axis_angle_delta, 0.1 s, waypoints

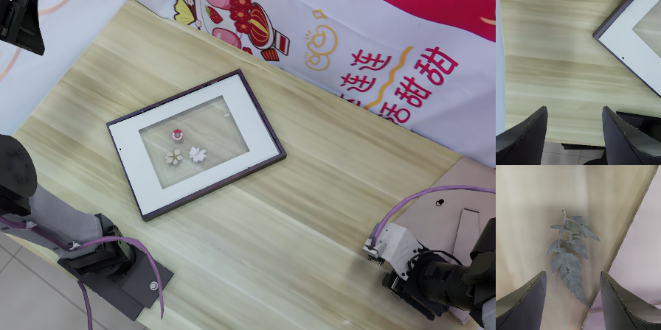R 255 -235 49, -1 30 -95, 100 0 -1, 41. L 204 459 270, 36 5 -93, 18 -98 1, 42. Camera 103 2 699, 26 17 -95, 55 -83 0

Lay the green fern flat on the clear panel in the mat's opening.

right position: 0.1 0.1 -0.1; rotation: 0.76 0.20 0.62 0.7; gripper: 4.1
left position: 0.0 0.0 0.0; rotation: -0.39 0.83 -0.40 0.3; gripper: 4.2
